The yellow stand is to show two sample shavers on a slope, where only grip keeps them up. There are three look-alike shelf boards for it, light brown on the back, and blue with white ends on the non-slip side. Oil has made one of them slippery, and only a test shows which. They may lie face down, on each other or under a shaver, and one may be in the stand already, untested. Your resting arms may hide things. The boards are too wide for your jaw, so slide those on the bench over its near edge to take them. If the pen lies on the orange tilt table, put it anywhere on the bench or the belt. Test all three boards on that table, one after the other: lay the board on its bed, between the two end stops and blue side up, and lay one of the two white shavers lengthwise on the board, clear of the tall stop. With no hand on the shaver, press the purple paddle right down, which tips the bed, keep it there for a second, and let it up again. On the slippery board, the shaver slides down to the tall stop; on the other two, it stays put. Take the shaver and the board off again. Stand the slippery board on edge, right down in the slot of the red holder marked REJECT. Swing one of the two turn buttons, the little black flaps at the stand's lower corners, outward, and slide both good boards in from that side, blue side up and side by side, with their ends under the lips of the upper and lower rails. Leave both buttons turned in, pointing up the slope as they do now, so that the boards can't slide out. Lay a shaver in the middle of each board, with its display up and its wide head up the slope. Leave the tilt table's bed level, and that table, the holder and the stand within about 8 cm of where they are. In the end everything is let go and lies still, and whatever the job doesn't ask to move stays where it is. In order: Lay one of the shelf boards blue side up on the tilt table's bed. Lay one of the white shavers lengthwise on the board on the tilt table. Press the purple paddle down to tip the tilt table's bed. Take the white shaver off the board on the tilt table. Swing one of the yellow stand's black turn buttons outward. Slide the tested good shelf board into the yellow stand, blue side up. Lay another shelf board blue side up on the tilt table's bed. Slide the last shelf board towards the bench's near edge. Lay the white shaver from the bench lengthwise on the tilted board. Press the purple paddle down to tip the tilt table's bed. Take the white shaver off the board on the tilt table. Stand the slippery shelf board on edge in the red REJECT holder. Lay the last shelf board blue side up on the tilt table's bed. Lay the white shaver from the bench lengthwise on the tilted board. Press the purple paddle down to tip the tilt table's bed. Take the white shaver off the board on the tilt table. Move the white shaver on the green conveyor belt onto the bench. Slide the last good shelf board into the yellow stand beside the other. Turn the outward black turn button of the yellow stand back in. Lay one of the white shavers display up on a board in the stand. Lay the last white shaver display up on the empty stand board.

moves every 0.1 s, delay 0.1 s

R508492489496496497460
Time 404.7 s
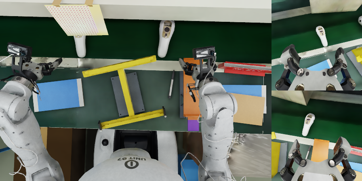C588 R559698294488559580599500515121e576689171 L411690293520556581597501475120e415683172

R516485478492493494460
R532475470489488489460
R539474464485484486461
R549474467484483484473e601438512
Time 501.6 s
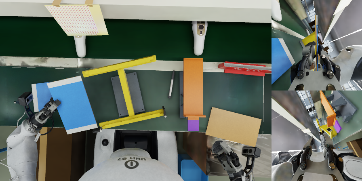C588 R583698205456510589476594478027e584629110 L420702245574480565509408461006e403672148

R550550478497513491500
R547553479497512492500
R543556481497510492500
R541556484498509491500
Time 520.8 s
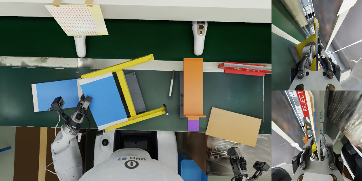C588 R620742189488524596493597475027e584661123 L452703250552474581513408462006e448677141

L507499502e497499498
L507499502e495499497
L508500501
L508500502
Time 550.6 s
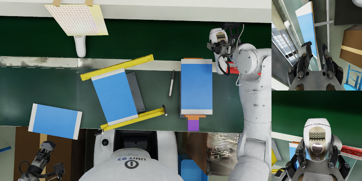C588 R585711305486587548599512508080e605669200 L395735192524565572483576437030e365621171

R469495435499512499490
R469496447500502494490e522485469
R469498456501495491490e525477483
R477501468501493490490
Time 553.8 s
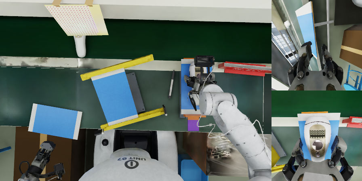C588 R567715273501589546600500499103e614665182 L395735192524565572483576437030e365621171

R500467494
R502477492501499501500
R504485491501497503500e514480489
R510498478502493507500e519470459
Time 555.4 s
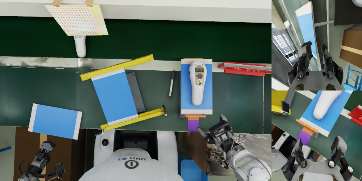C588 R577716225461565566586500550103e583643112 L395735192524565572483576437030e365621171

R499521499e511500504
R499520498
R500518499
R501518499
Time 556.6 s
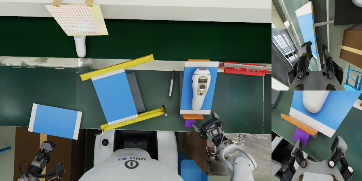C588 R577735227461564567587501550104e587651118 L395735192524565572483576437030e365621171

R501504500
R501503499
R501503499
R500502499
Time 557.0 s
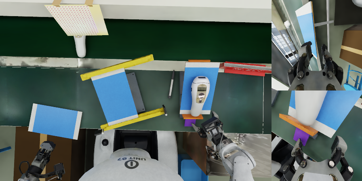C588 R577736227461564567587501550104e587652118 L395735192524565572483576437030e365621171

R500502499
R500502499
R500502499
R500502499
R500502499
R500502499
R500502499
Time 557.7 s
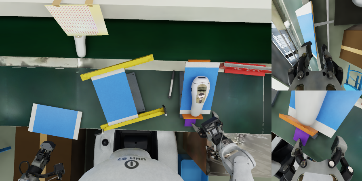C588 R577736227461564567587501550104e587652118 L395735192524565572483576437030e365621171

R500502499
R500502499
R500502499
R500502499
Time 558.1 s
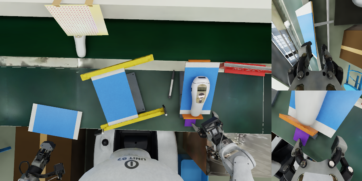C588 R577736227461564567587501550104e587652118 L395735192524565572483576437030e365621171

R500495497
R500488495
R500483495
R499482495
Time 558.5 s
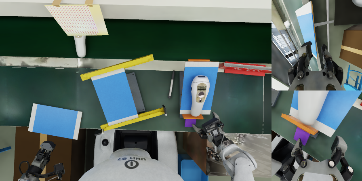C588 R577733226462564566587500550104e587650117 L395735192524565572483576437030e365621171

R499481496
R500482497
R500483498
R500483499
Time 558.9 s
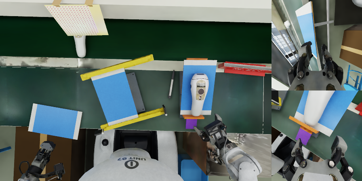C588 R577726225462564566587500550104e586645115 L395735192524565572483576437030e365621171

R500482500
R500481500
R500479499
R499478499
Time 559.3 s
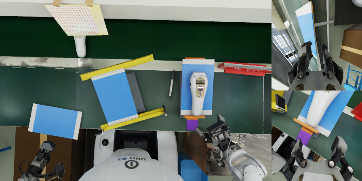C588 R577719225462564566587501550104e586642113 L395735192524565572483576437030e365621171

R500487499
R500495500e503493499
Re503495500
hold
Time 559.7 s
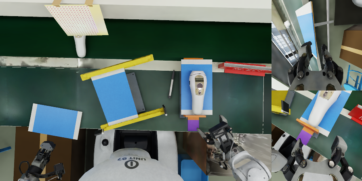C588 R577715225462564566587500550104e586639112 L395735192524565572483576437030e365621171

hold
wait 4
R497494502496499501500
R495488505492498503500
R494486516490500503500
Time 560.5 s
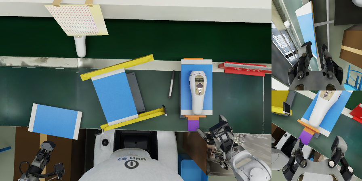C588 R576713225460566563587505550104e589638114 L395735192524565572483576437030e365621171

R494489523489503503500
R490491537488509505500
R490495547486514506500
R486491550485515502500
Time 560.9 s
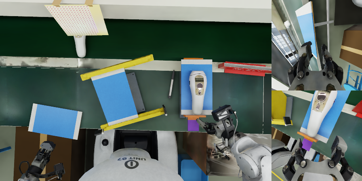C588 R574710236462575555591519536104e603642126 L395735192524565572483576437030e365621171

R486488550485515497500
R483482545488513494500
R486481539489511491500
R490484529492508491500
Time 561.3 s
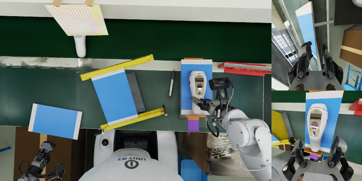C588 R569706253477587544597522508104e621647155 L395735192524565572483576437030e365621171

R496487522495506491500
R498492513498503495500
R500494508
R501498503
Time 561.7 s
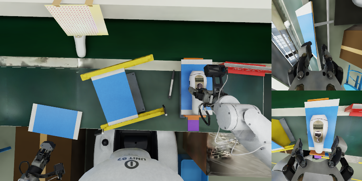C588 R567702260488591539599513500104e627640177 L395735192524565572483576437030e365621171

hold
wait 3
R500511503
R499523505
R496531504
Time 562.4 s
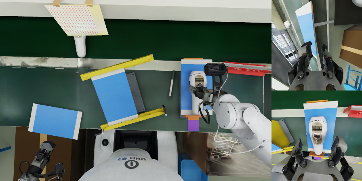C588 R568705261489591539599513500104e627642178 L395735192524565572483576437030e365621171

R496531504
R497527504
R497523503
R498513502500500501460
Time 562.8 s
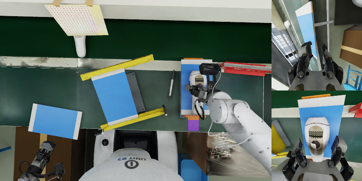C588 R567716263488591539599513500104e624649178 L395735192524565572483576437030e365621171

R498505500500500501460
R499501500500500501460
R499500500500500501460
R499500499500500501460
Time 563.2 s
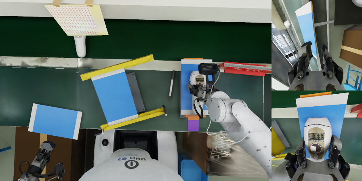C588 R567718263488591539599514499080e623651178 L395735192524565572483576437030e365621171

R499500499500500500460
hold
hold
hold
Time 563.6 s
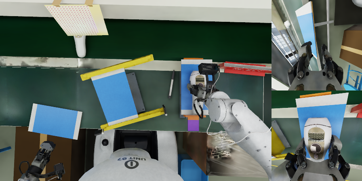C588 R567718263488591539599514499080e623651178 L395735192524565572483576437030e365621171

hold
R499488502
R499476504
R500474508501498500490
R502477511502498499490
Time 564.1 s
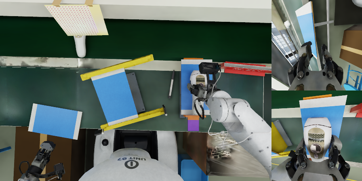C588 R566713263487592538599514500080e623650179 L395735192524565572483576437030e365621171

R504484521502494496490
R505489530503489494490
R506492549505483491490
R507493563506478489490
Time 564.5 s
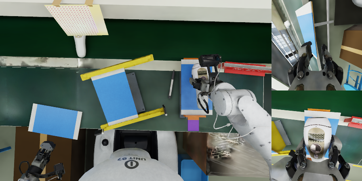C588 R567708272488592538599507514079e622652186 L395735192524565572483576437030e365621171

R506494573507478489490
R507497574507481490490e477505550
R506500572507485489490e477499548
R509501571509487487490
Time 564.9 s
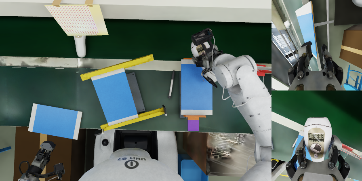C588 R570708300490590543590490543079e613657203 L395735192524565572483576437030e365621171

R505505562509493489490
R505510553508499492490
R502516543504505497490
R501520536502510501490
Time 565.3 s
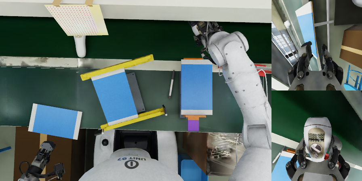C588 R573711323499585552583472548079e603658217 L395735192524565572483576437030e365621171

R499522527499514507490
R498524520496516511490
R498524515493518515490
R497525511492520517490
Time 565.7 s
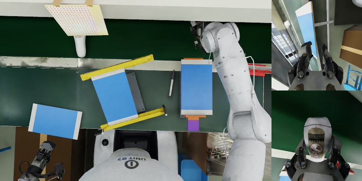C588 R572722333499587549594484531079e592660226 L395735192524565572483576437030e365621171

R497522506493520516490
R497520501493518515490
R498514500494514512490
R499510501496511509490
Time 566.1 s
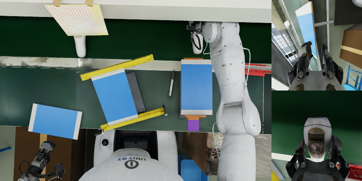C588 R570731334491591540600507506079e583660231 L395735192524565572483576437030e365621171

R499503502499506505490
hold
R501499501
R502499501
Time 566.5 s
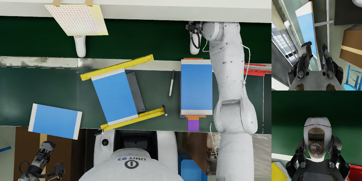C588 R569733334488591539599513499079e580659232 L395735192524565572483576437030e365621171

R502499502
R501499501
hold
hold
hold
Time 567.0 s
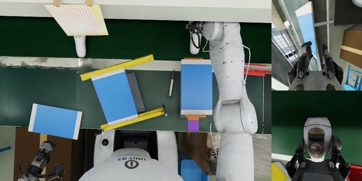C588 R569733334488591539599514499079e580659232 L395735192524565572483576437030e365621171

hold
R502508498497499500490
R502516497495498500490
R499516498497499500490
R498512500499499500490
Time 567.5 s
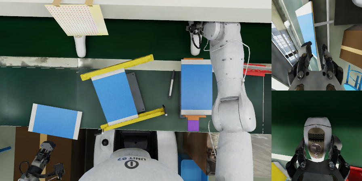C588 R570737333487593536599514499079e577657235 L395735192524565572483576437030e365621171

R499511500
R499511500
R498506501500500499514
R498502500499500499513
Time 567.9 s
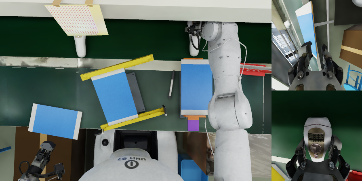C588 R570741333487593535599514500080e574655237 L395735192524565572483576437030e365621171

R498502499499499500511
hold
hold
hold
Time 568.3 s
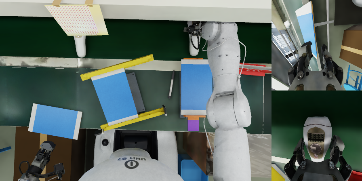C588 R570742333487593535599514500091e572654238 L395735192524565572483576437030e365621171

hold
hold
hold
hold
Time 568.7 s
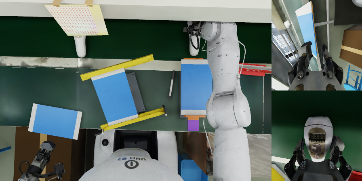C588 R570742333487593534599514500091e573654237 L395735192524565572483576437030e365621171

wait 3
R501485498
R502471495
R504465495
R504468494
R507475492501501502500
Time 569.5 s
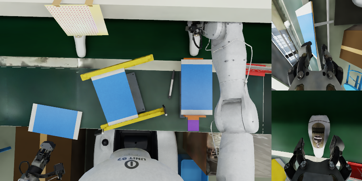C588 R570731331487593534599514500091e582658232 L395735192524565572483576437030e365621171

R511481490502502504500
R523485479503504509460
R531485471503505514460
R541487457504507519460
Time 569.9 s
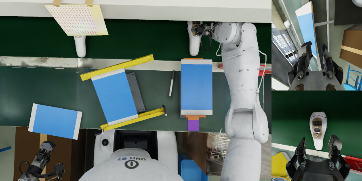C588 R574723326479590538597524498070e593662222 L395735192524565572483576437030e365621171

R541486449506508524470
R541489440506509526482
R537492437506509527492
R531498433506510528500
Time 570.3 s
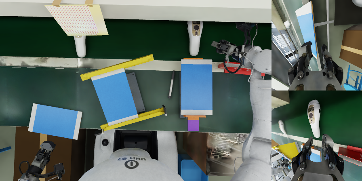C588 R587716306452573549581558493031e608667197 L395735192524565572483576437030e365621171

R527501432506511529500
R519505430506510530500
R512508431505510530500e484509437
R504512435504510528500e478509446
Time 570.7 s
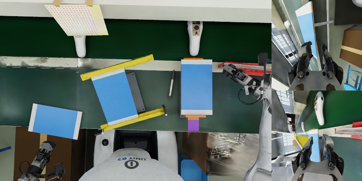C588 R594713280434540564547588493030e609670169 L395735192524565572483576437030e365621171

R500513440504509526500
R493513449504508523500
R490513458503507520500
R489509469503505514500
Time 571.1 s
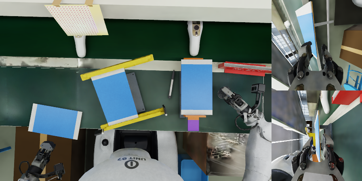C588 R592717259433511573513599497030e599674152 L395735192524565572483576437030e365621171

R490508477502504510500e493498486
R495503489501502505500e501495493
R498505494
hold
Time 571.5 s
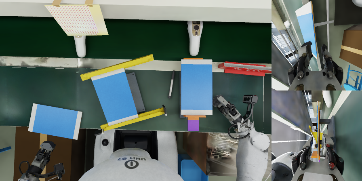C588 R588719251436501576500600499030e595675148 L395735192524565572483576437030e365621171

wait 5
R492500509
R485500517
R479499523
R478500524501500501500
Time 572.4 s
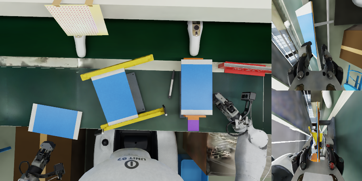C588 R585720255436502576501600499030e595676149 L395735192524565572483576437030e365621171

R480499521
R483499517500501502500
R490499510500501501470
R495499503501500500470
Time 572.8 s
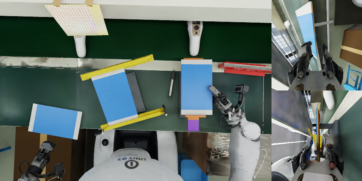C588 R579720263436501577500600499024e593678152 L395735192524565572483576437030e365621171

R499499501500500500482
R499499500500500501494
R499499500500500501494
R499500500500500500494
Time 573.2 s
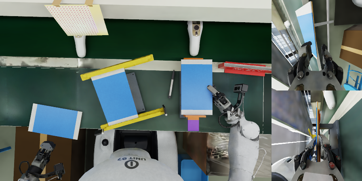C588 R578720263436500577500600499007e592679152 L395735192524565572483576437030e365621171

hold
hold
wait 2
R500489502
R501479503
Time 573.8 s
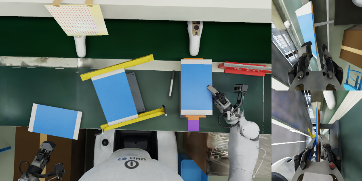C588 R578719263436501577500600499007e592678152 L395735192524565572483576437030e365621171

R510474504501503497494
R517476505501507494494
R524476508498512490494
R529474510495515488494
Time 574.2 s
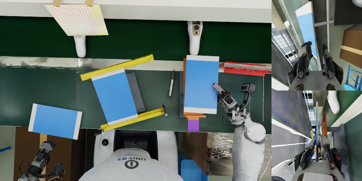C588 R582710266442504582505600498007e593675147 L395735192524565572483576437030e365621171

R537471511491519486494
R542472511487523484494
R545474509484523485494
R546476508483523487494
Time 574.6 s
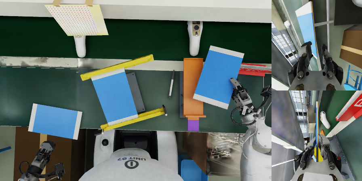C588 R599702271472529592520595476007e595669139 L395735192524565572483576437030e365621171

R546479509482522487494
R544480509481521488494
R541482511480520488494
R537482512479519488494
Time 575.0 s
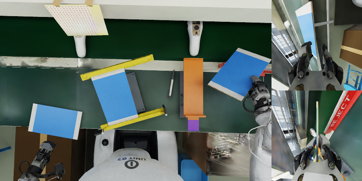C588 R619698272509559581520578441007e602666143 L395735192524565572483576437030e365621171

R529484515479518487494e577428553
R528490513475517483494e576406569
R528498511468520480494e566379596
R529498511464523476494e539324636
